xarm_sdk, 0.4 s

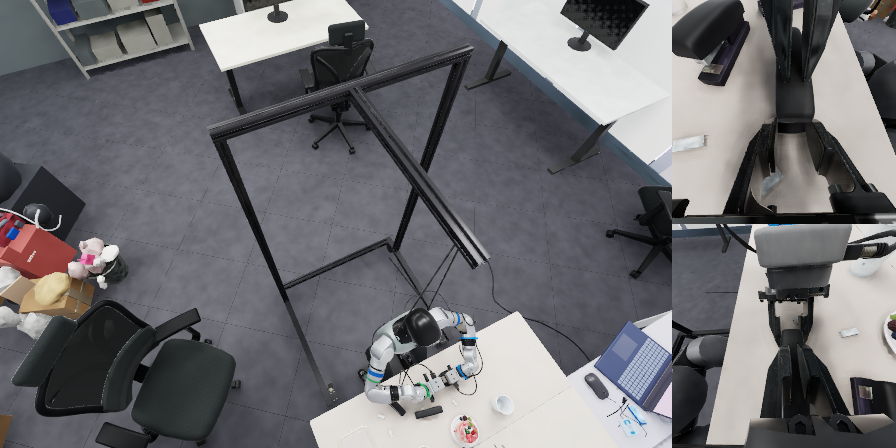R 227 47 63, 5 80 -60, 100 -7 -1, 9. L 231 77 13, -5 -76 -65, -100 6 2, 31. Camera 138 -433 1800, -44 23 -87, 47 88 0
right.set_servo_cartesian([227.5, 46.8, 62.9, -178.7, -53.3, 84.9])
right.set_gripper_position(89)
left.set_servo_cartesian([230.8, 76.7, 12.6, 178.7, -49.4, -92.3])
left.set_gripper_position(321)

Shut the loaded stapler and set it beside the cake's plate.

right.set_servo_cartesian([242.0, -0.9, 101.3, -178.9, -55.9, 82.4])
right.set_gripper_position(543)
left.set_servo_cartesian([231.3, 78.6, 24.4, 178.9, -56.5, -91.4])
left.set_gripper_position(187)
